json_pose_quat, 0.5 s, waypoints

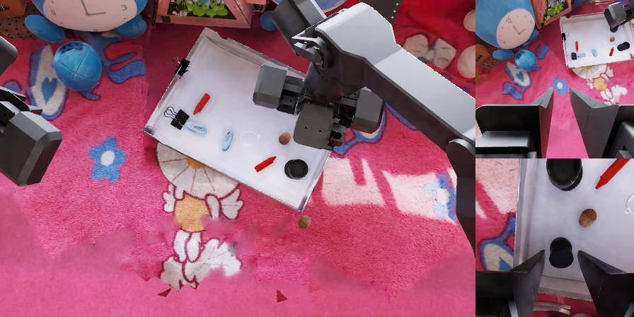R 362 -132 29, 0 0 -100, 20 98 0, 42. L 270 220 243, 37 -22 -90, -53 -85 -1, 21. Camera 111 -28 698, 24 2 -97, 6 -100 0
{"right": {"position": [0.362, -0.132, 0.029], "rotation": [0.000, 0.101, 0.995, 0.001], "gripper": 0.042}, "left": {"position": [0.270, 0.220, 0.243], "rotation": [0.057, 0.937, -0.272, 0.213], "gripper": 0.021}}

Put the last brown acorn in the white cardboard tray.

{"right": {"position": [0.323, -0.131, 0.068], "rotation": [0.093, -0.010, 0.996, 0.006], "gripper": 0.037}, "left": {"rotation": [0.057, 0.937, -0.270, 0.214], "gripper": 0.022}}
